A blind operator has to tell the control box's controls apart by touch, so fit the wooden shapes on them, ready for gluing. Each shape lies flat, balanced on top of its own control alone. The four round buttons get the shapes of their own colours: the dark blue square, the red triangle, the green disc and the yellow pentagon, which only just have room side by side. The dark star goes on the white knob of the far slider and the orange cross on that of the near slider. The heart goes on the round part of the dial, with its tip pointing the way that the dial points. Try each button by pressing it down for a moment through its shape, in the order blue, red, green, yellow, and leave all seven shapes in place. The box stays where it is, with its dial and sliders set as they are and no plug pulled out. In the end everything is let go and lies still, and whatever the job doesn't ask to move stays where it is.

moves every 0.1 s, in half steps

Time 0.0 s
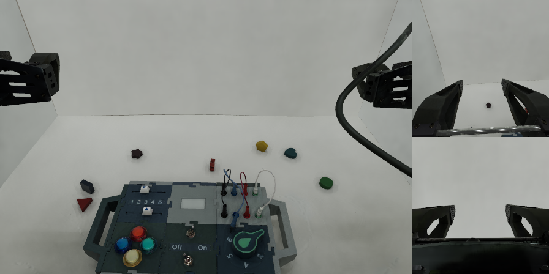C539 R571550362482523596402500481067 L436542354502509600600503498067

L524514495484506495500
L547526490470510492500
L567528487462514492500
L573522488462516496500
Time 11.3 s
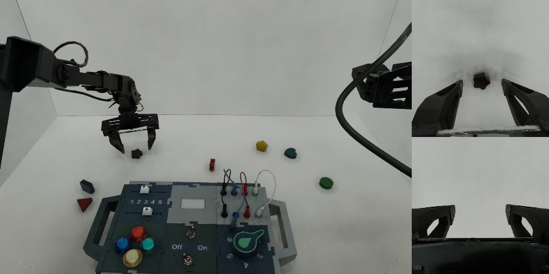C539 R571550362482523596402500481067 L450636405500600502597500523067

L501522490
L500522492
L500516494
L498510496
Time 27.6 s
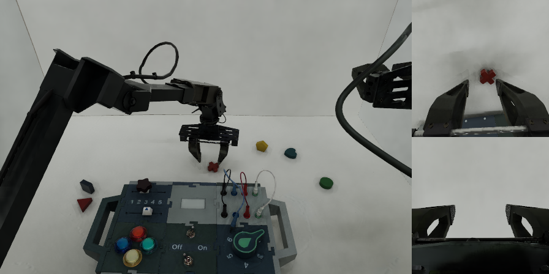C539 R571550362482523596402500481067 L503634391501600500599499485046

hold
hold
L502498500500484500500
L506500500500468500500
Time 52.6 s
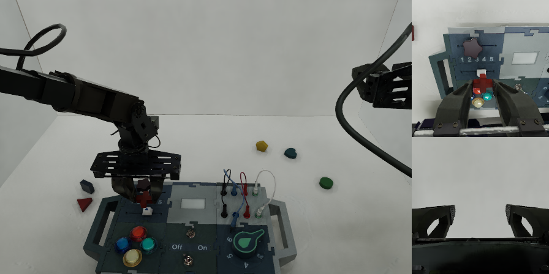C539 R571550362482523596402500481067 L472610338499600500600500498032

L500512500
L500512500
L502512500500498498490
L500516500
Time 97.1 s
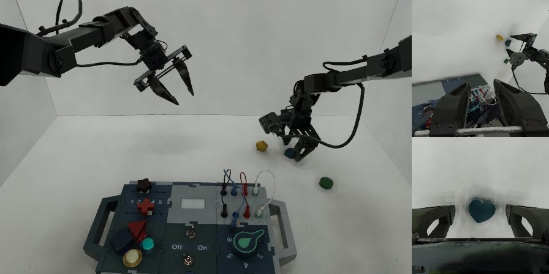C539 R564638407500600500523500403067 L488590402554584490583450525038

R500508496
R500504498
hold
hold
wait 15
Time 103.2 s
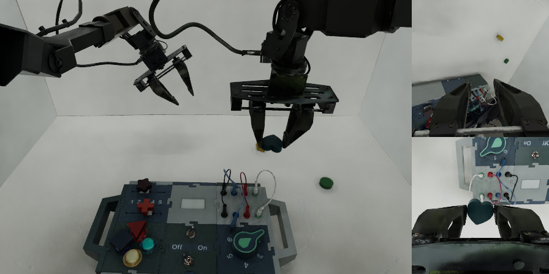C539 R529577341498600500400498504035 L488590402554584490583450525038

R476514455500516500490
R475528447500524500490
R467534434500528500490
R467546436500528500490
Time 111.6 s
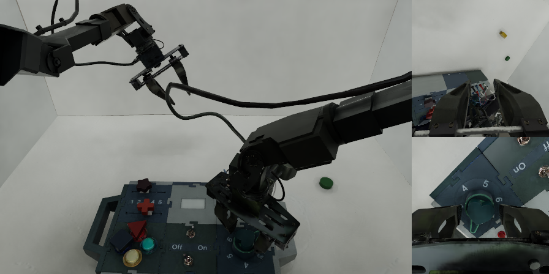C539 R519614320500600500426500568050 L485588399553584485583453532038

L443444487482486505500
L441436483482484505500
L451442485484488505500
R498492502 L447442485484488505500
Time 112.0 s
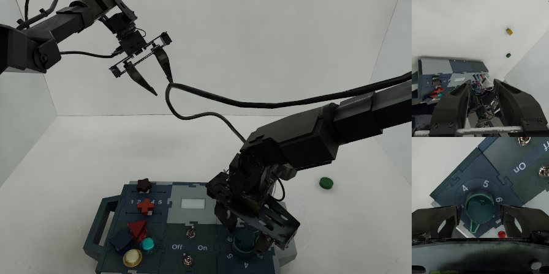C539 R519614320500600500426500568050 L476580396552583479581461544038

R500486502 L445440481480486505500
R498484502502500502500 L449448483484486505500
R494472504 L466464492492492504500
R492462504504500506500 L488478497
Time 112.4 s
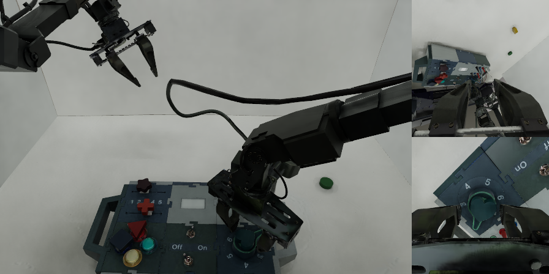C539 R520612320500600500426500568050 L469574394551582474579467552038

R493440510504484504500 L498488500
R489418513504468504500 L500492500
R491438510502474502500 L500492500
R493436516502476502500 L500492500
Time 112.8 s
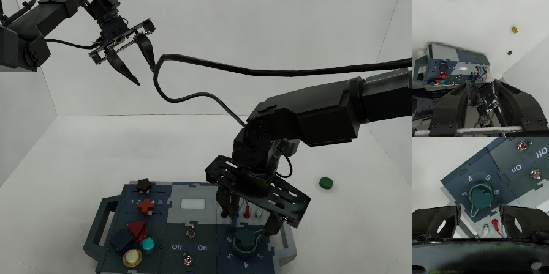C539 R520602320500600500417499556050 L468573394551582474579468552038

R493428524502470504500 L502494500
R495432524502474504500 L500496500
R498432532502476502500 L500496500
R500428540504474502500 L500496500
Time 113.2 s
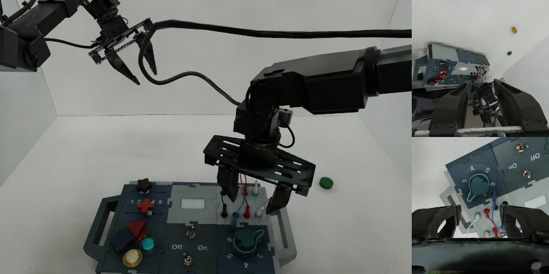C539 R520592324499600500408500540050 L468572394551582475579468552038

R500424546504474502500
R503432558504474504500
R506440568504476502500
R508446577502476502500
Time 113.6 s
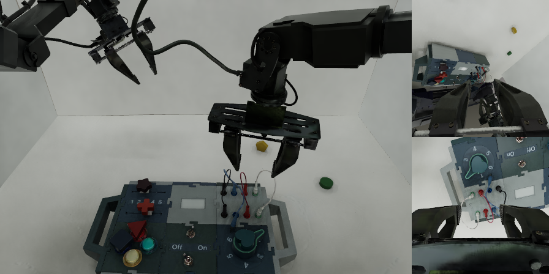C539 R522581334499600500403499523050 L468572394551582475579467552038

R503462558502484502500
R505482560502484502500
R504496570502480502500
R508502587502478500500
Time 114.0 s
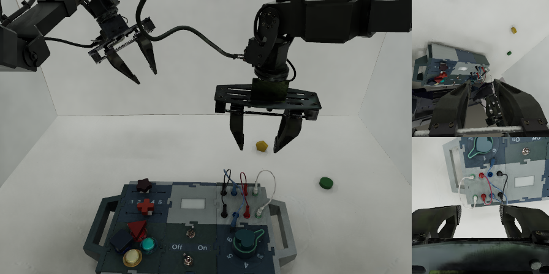C539 R525579344499600500401499510050 L468572394551582475579467552038

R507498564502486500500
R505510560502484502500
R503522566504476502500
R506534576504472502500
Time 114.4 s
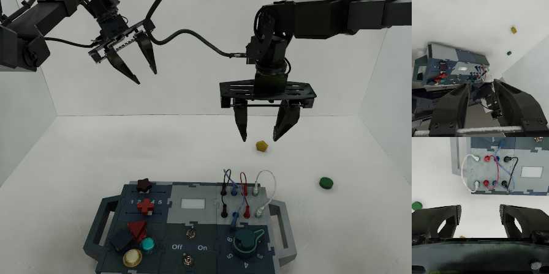C539 R527583355499600499400499497050 L468572394551582475579467552038

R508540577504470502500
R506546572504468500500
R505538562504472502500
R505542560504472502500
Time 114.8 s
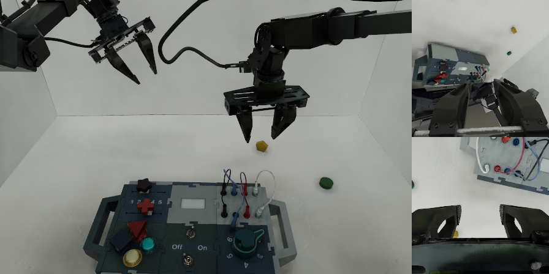C539 R530592365500600499403500477050 L468572394551582475579467552038

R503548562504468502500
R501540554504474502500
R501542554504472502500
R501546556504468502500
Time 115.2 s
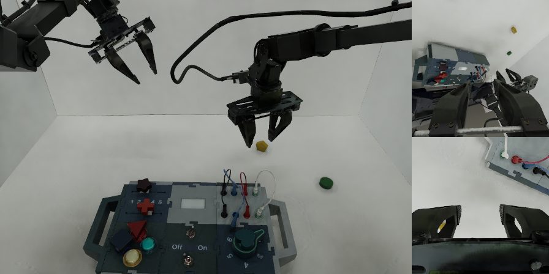C539 R531602373500600498409499459050 L468572394551582475579467552038

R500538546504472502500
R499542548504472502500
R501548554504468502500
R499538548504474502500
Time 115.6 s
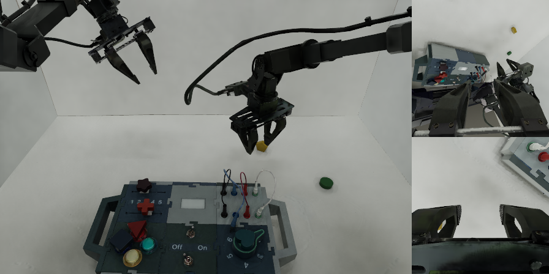C539 R533612380500600497419499442050 L468572394551582475579467552038

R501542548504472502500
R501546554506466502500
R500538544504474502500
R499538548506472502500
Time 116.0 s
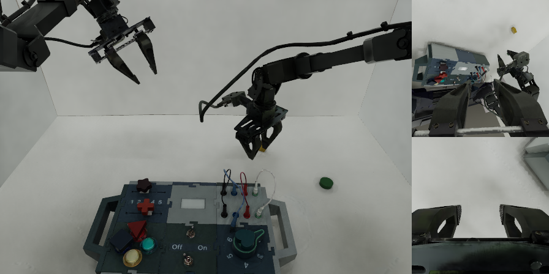C539 R535621386501600497431499428050 L468572394551582475579467552038

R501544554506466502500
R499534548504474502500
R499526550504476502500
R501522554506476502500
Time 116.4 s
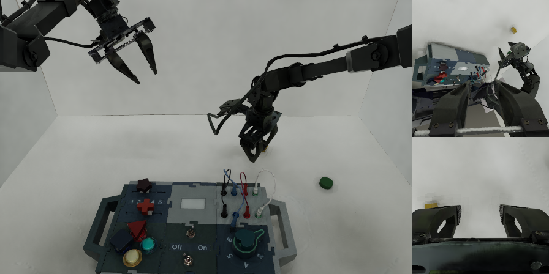C539 R536628391501600497443498418050 L468572394551582475579467552038

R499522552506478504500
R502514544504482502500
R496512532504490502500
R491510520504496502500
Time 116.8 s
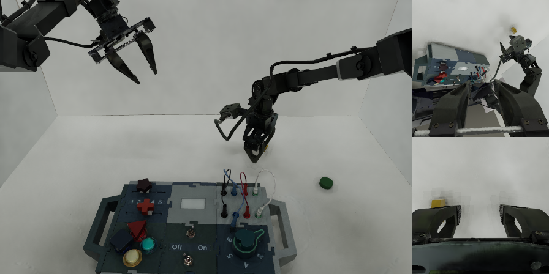C539 R537634397501600497453498412050 L468572394551582475579467552038

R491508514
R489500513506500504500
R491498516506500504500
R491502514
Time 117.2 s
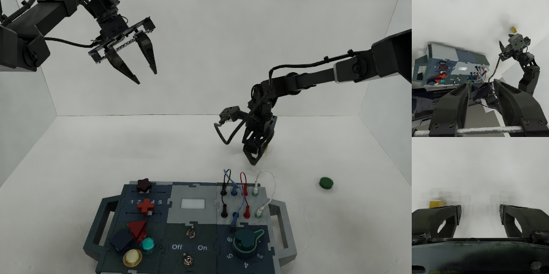C539 R537636397501600498453499412050 L468572394551582475579467552038

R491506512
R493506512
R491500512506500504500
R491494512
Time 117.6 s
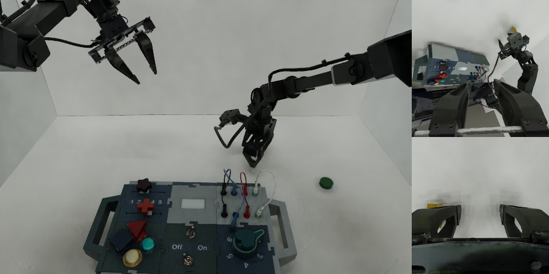C539 R537639398501600499453499412050 L468572394551582475579467552038

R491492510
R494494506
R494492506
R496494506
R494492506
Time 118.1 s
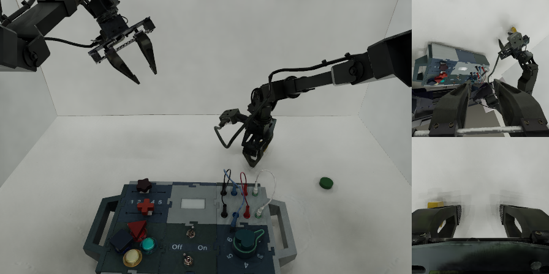C539 R537639398500600499453499412050 L468572394551582475579467552038

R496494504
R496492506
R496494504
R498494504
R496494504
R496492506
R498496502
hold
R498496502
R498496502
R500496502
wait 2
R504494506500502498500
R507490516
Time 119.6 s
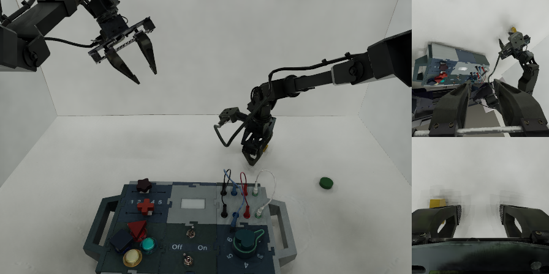C539 R536638399500600500453500412050 L468572394551582475579467552038

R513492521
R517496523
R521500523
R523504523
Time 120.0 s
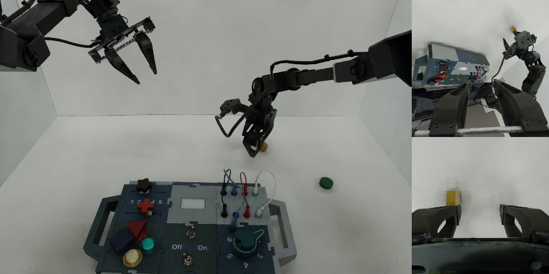C539 R537634404499600502453501412050 L468572394551582475579467552038

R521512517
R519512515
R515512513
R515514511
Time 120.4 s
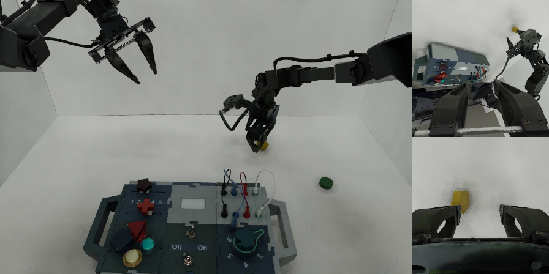C539 R539632407500600502453501412050 L468572394551582475579467552038

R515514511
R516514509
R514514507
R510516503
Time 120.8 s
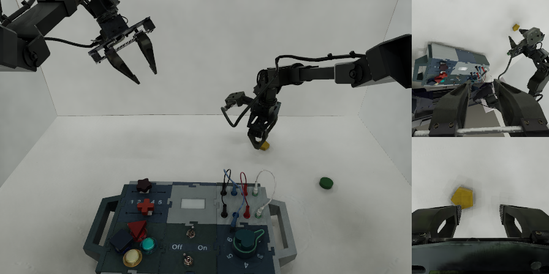C539 R541632409500600502453501412050 L468572394551582475579467552038

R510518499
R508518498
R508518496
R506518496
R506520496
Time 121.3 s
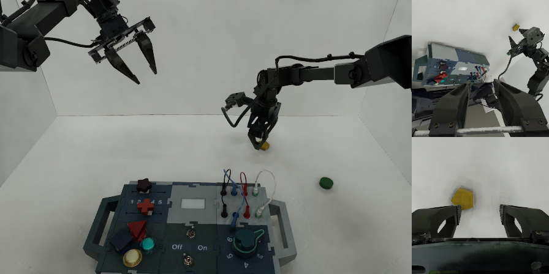C539 R541633409500600501453501412050 L468572394551582475579467552038

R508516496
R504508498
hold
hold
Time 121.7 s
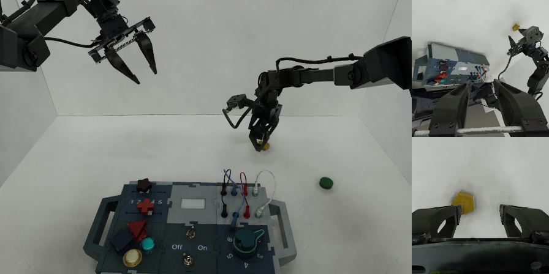C539 R542634409500600500452500412050 L468572394551582475579467552038

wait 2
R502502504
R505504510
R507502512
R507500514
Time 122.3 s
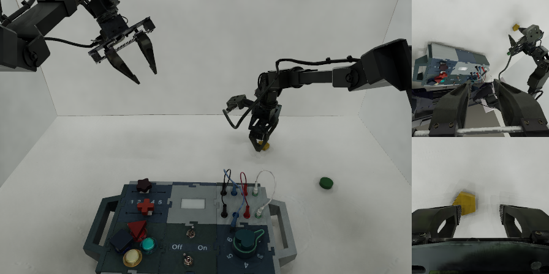C539 R542635410500600500453500412050 L468572394551582475579467552038

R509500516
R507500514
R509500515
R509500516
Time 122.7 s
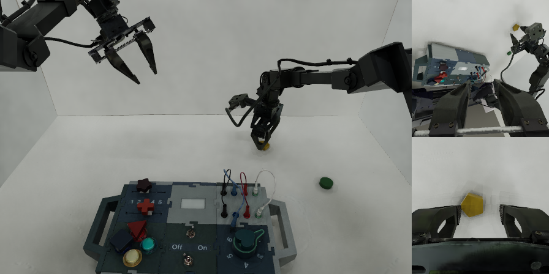C539 R544635413500600500453500412050 L468572394551582475579467552038

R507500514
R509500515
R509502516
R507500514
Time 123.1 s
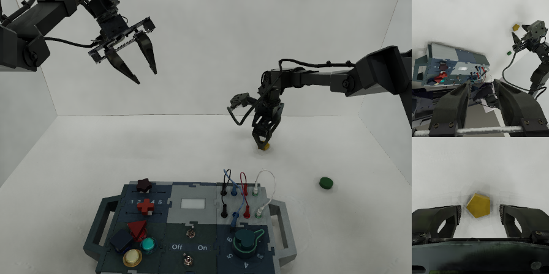C539 R545636415500600500453500412050 L468572394551582475579467552038

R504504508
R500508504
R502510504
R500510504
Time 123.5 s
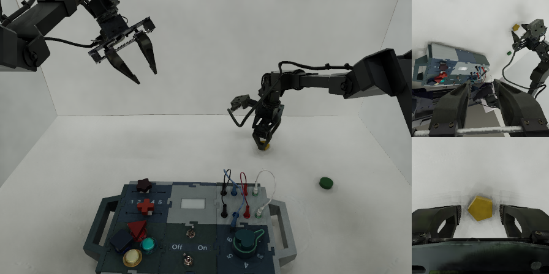C539 R545638415500600499453499412050 L468572394551582475579467552038

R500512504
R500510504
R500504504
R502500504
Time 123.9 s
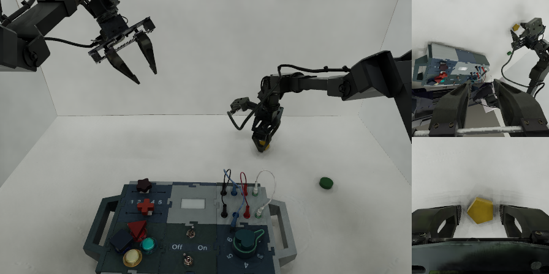C539 R545640415500600499453499412050 L468572394551582475579467552038

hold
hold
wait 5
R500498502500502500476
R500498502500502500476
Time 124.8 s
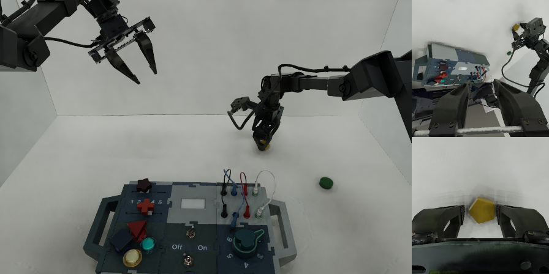C539 R545639416500600500452500412037 L468572394551582475579467552038

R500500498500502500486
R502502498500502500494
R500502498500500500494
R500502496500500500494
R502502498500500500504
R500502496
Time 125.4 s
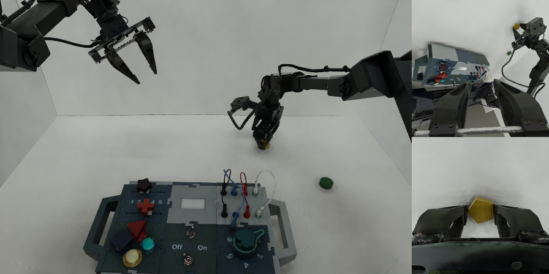C539 R545639416500600501452500412033 L468572394551582475579467552038

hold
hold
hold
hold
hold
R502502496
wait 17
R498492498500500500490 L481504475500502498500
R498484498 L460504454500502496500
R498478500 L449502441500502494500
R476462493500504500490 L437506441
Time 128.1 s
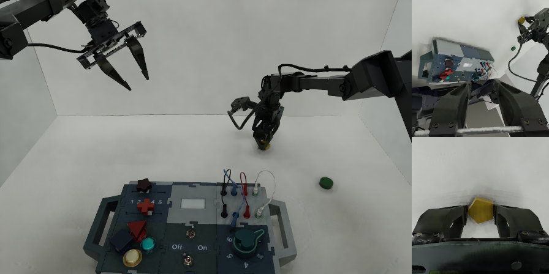C539 R545639415500600499451499413033 L464572386552581473579465550038

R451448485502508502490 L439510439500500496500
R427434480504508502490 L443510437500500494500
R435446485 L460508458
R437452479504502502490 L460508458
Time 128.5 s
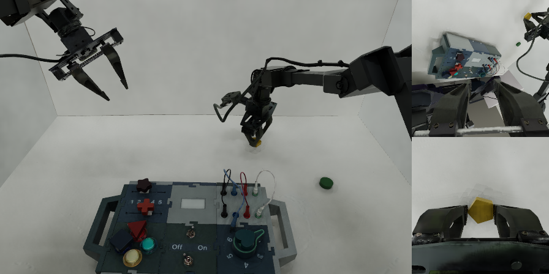C539 R537633412500600499447499415033 L455573377554580474579463549038

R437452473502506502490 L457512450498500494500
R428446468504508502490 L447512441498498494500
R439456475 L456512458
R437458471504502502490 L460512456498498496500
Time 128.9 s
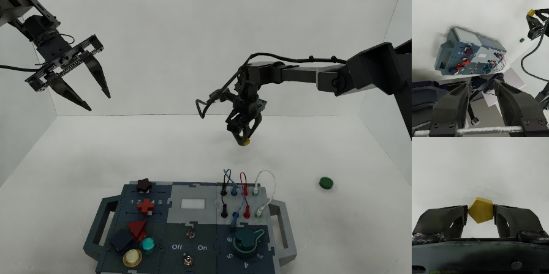C539 R528629407500600499442499418033 L449573368556578474578461549038

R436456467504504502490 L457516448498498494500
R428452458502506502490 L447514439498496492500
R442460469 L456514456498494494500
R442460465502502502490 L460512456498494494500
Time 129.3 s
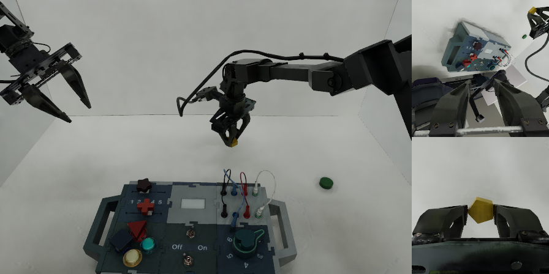C539 R518625401500600499439499421033 L442574360559577476575457550038

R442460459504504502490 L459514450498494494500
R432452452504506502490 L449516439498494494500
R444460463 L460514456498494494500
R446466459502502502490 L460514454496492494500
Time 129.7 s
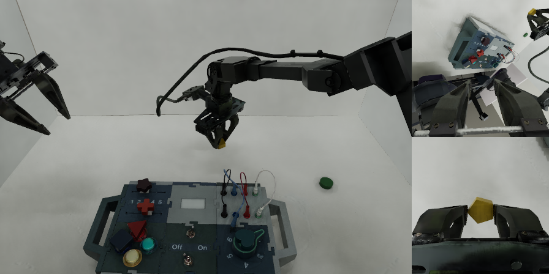C539 R510621394500600499435499424033 L435575351562576479573455552038

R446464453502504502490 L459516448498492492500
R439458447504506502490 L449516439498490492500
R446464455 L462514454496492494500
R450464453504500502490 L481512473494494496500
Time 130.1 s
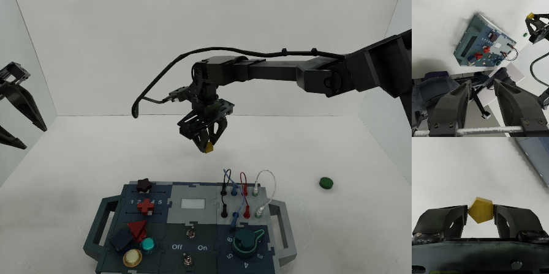C539 R501617386500600499432499426033 L428575344565574483569452555038

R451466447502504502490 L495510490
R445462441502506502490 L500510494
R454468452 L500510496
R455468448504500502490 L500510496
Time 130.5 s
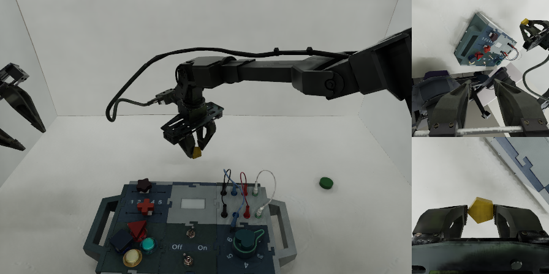C539 R494614378500600499429499429033 L428575343565574483569453555038

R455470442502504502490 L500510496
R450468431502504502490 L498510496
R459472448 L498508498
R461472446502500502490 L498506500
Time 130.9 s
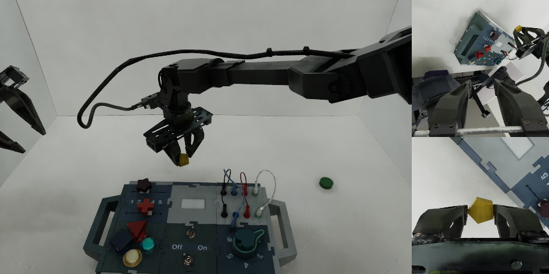C539 R488612368500600499427500432033 L428576343566573482568452556038

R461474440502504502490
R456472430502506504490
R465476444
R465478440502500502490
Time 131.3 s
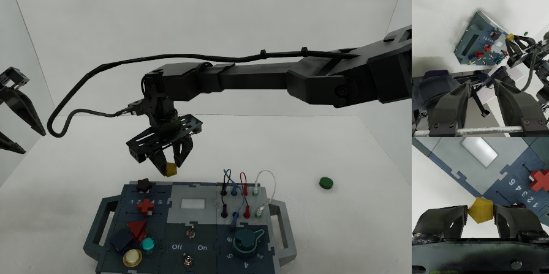C539 R482610359500600499424499435033 L428577343566573482568453556038

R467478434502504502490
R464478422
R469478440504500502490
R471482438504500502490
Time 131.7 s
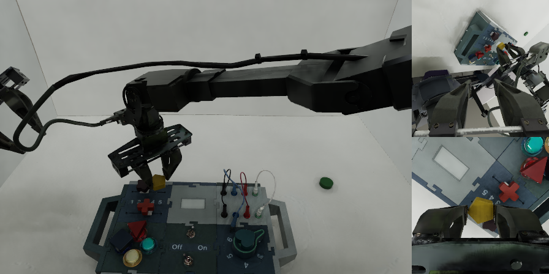C539 R477608348500600499422500437032 L428577343566573482568452556038

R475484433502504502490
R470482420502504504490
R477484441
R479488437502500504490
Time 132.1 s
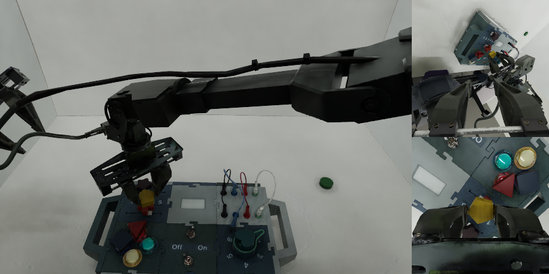C539 R474608337500600500420500440032 L428577343566573482568452556038

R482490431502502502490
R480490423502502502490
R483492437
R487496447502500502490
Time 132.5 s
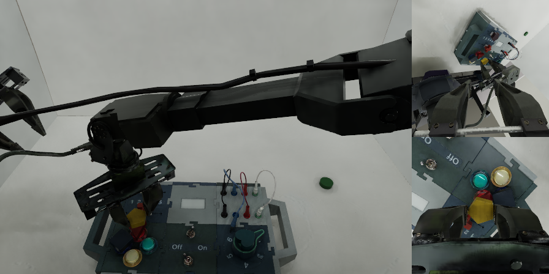C539 R471608327500600500419500442032 L428577343566573482568452556038

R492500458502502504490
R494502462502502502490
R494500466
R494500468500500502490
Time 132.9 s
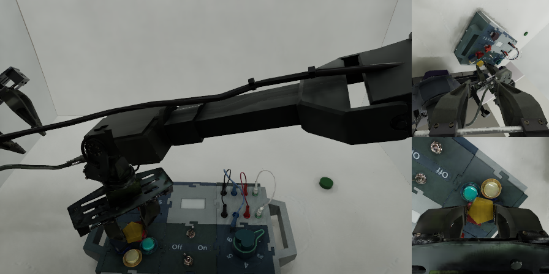C539 R471610320500600500417500444032 L428577343566573482568452556038

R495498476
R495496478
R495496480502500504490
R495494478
